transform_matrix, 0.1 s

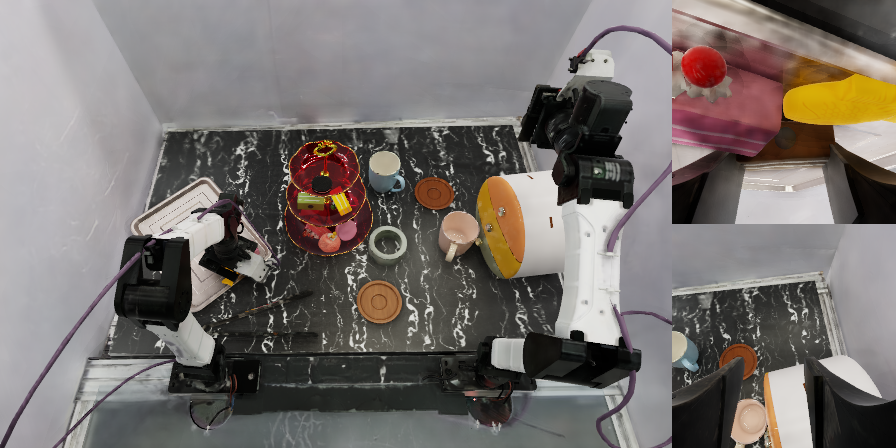R 379 -361 408, 94 -13 -32, -14 -99 0, 48. L 295 336 14, 7 16 -98, -92 40 0, 55. Camera -161 9 965, 50 2 -86, -1 -100 -3
right matrix: 0.315 -0.140 0.939 0.379 -0.045 -0.990 -0.132 -0.361 0.948 -0.001 -0.318 0.408; gripper: 0.048
left matrix: -0.391 -0.918 0.073 0.295 -0.903 0.397 0.162 0.336 -0.178 -0.003 -0.984 0.014; gripper: 0.055

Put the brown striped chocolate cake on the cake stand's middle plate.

right matrix: 0.317 -0.138 0.938 0.379 -0.046 -0.990 -0.131 -0.361 0.947 -0.001 -0.320 0.408
left matrix: -0.387 -0.920 0.058 0.290 -0.905 0.392 0.164 0.335 -0.174 0.011 -0.985 0.029; gripper: 0.014
